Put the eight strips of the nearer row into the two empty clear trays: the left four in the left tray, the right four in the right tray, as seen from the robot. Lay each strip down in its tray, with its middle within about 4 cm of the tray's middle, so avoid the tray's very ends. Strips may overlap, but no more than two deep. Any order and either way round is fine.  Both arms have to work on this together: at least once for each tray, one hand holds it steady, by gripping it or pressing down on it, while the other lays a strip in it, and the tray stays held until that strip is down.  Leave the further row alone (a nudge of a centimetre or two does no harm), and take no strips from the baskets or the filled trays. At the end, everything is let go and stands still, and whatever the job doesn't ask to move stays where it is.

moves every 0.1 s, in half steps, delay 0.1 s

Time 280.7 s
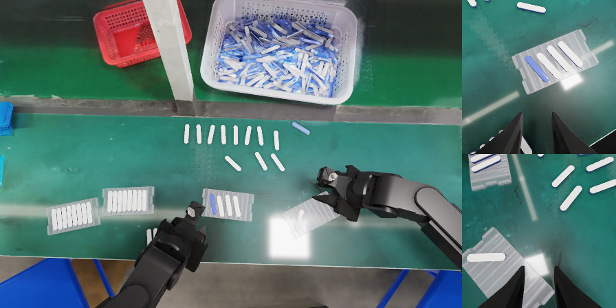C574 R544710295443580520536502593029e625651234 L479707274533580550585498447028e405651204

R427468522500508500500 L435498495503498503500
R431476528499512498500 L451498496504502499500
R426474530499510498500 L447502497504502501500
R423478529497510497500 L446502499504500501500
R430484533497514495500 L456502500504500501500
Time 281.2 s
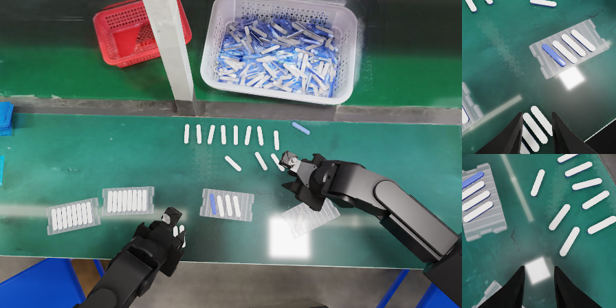C574 R527706301449583524545502589029e612654242 L470706273536578552583499444028e399646198

R434488533497514495500 L465502498504502501500
R431492530495514494500 L473502500
R433496530496516493500 L475502501
R445496525498512493500 L482500499
R448498522496512493500 L482500499
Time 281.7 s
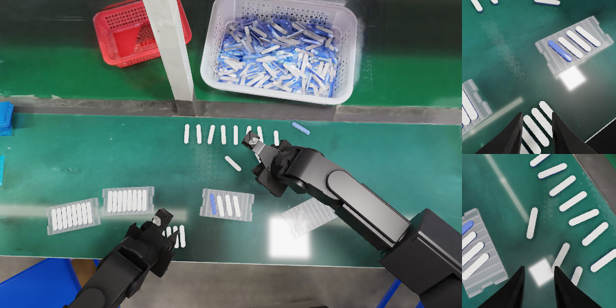C574 R511706307458587526557503582029e595654248 L468707273537577552582499442028e398645196

R452502528495518488500 L484500499
R465500521498512493500 L482498499
R470498510497510495500 L482498499
R488504511495518490500 L482498499
R492518512496512493500 L484498499
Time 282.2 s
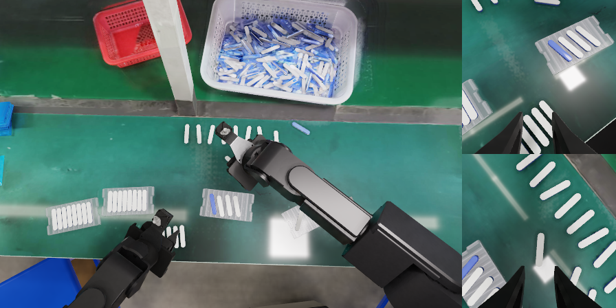C574 R505708311470591528569500572029e582654251 L468707273537577552582499442028e398645196

R480520503 L484498499
R492526500 L488498499
R501524502 L492498500
R502522501 L492500500
R493520494 L492500500
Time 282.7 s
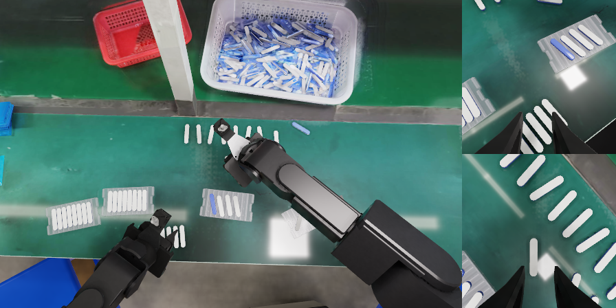C574 R503712313471591528570500572029e577654252 L467707273537577552582500443028e397645196

R493520494 L492500500
R493520494 L492500500
R497518495 L492498500
R495514494 L492500500
R495510494 L494498500
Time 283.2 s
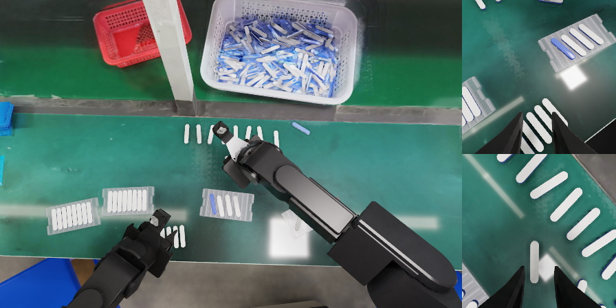C574 R502715313471592528570500572029e576654251 L466707273536577552582500443028e397644196

R495506494 L496500499
R495504494 L496500499
R497504495
R497502495 L496498499
R497502495 L496498501
R497502495
R497502495
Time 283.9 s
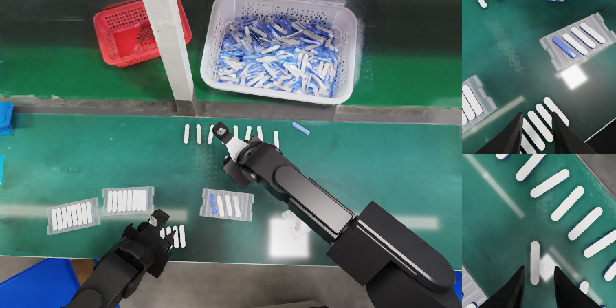C574 R502716313471592528570500572029e576654251 L466707273536577552582500443028e397644196

R497502495
R499502498
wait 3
R498504499
R496508499
R497512497
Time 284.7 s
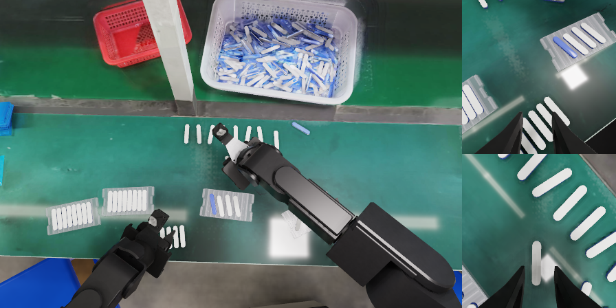C574 R502716312470591528569500572029e575655251 L466707273536577552582500443028e397644195

R497514497
R497514495500502500500
R497514497
R495514494
R497512497
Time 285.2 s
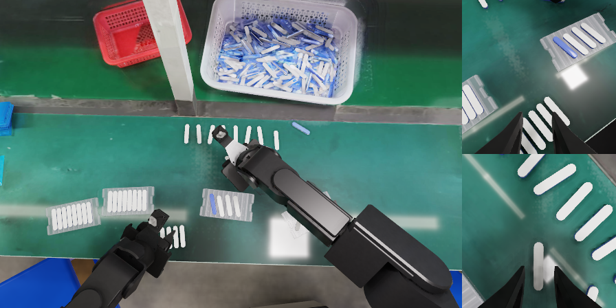C574 R501719312470591529570500572029e575656250 L466707273536577552582500443028e397644195

R499512498
R501514498
R499514498
R499512498
R499512498
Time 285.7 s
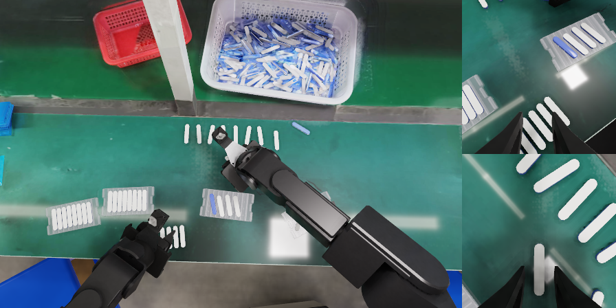C574 R501720312470591529570500572029e574656250 L466707273536577552582500443028e397644195

R500500500
R500500500500500500500
R500498500
R501498498
R502496499
R501496498
hold
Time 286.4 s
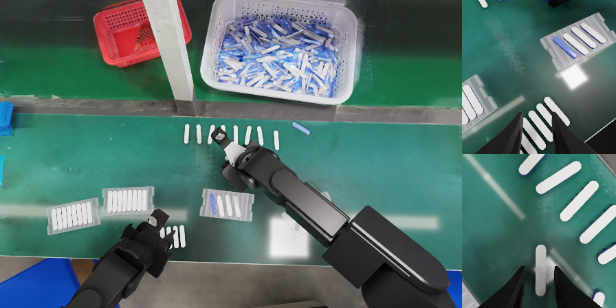C574 R500720312470591529569500572029e574656250 L466707273536577552582500443028e397644195

hold
hold
R504500501500500500478
R504500501500500500478
R504500501500500500489
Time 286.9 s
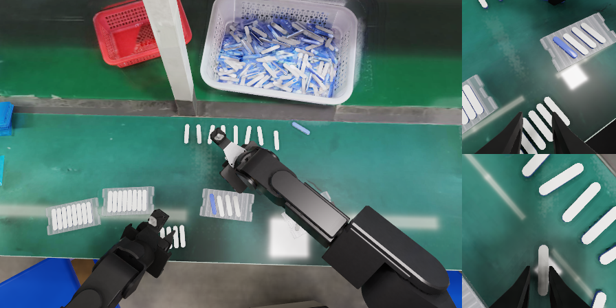C574 R500720311469591529569500572007e574656250 L466707273536577552582500443028e397644195

R504500501
R504500501
R504500501
R510476509502502501500
R514450515
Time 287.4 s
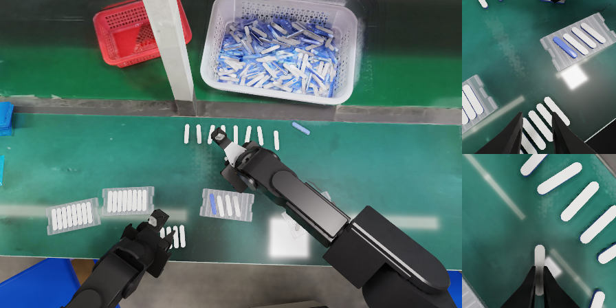C574 R501719311470591529569500572007e576656250 L466707273536577552582500443028e397644195

R518442510504510501500
R519442506504520501500
R523450484503520505500
R533458472503518505500
R551476461501516504500
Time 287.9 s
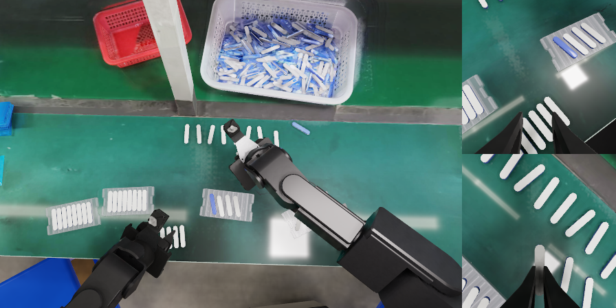C574 R509709310476591534580499560007e584657248 L466707273536577552582500443028e397644195

R559480463501516502500
R544480471501512502500
R540480470501510504500
R548482466501512504500
R556486465501514502500
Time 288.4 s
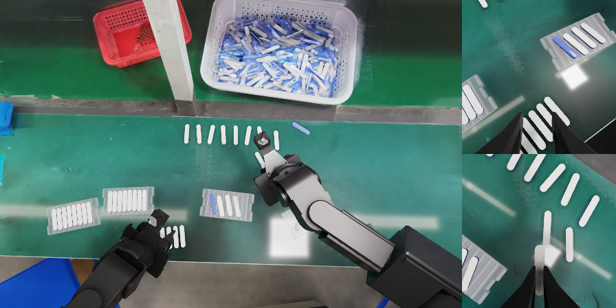C574 R523707301480591536587499549007e598662242 L466707273536577552582500443028e397644195

R560490466501514502500
R554488466501512502500
R554490466501512502500e553496476
R556492466501516502500e553494476
R559494463502514501500
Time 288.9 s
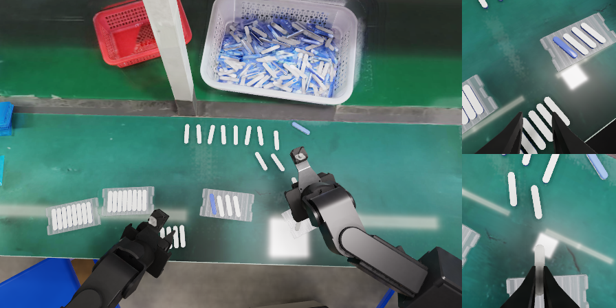C574 R540705294486591539594500535007e610664234 L466707273536577552582500443028e397644195

R540502464500510500500
R541504466499514502500
R542500471501518502500
R531500480499512502500e526490489
R520500489499512502500e512488501
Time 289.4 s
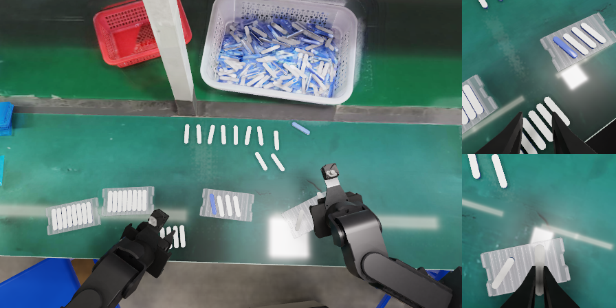C574 R551708285491592539597501522007e618665229 L466707273536577552582500443028e397644195

R514498496502516499500
R502512499502510501500
R490528497
R493534496
R490530497
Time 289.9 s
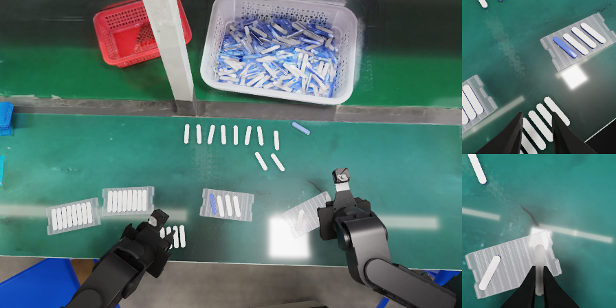C574 R554711284494591541599499516007e620665227 L466707273536577552582500443028e397644195

R490522499
R489520501
R492522500
R490520499
R490520499
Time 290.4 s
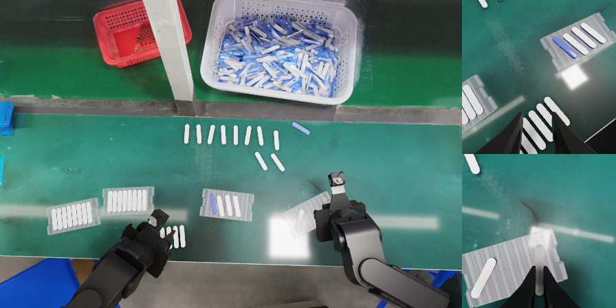C574 R553715284494591541599499516007e619667226 L466707273536577552582500443028e397644195

R491514502
R493510502
R493504502
R493502502
R493502502
